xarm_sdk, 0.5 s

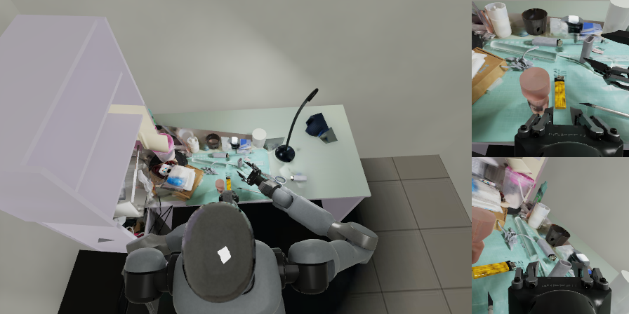R 557 -69 79, 75 58 -30, 65 -59 47, 57. L 442 -3 42, 70 -1 -71, -1 -100 1, 29. Camera -114 -34 1335, 50 -1 -86, -5 -100 -2
right.set_servo_cartesian([556.9, -69.3, 79.4, 122.6, -55.8, 99.8])
right.set_gripper_position(476)
left.set_servo_cartesian([442.3, -2.6, 41.5, 179.6, -44.6, -0.3])
left.set_gripper_position(240)

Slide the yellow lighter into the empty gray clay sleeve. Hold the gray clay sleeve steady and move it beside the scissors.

right.set_servo_cartesian([563.0, -91.3, 78.6, 155.9, -59.1, 68.2])
right.set_gripper_position(505)
left.set_servo_cartesian([449.5, -2.9, 33.8, 179.6, -44.8, 1.1])
left.set_gripper_position(238)
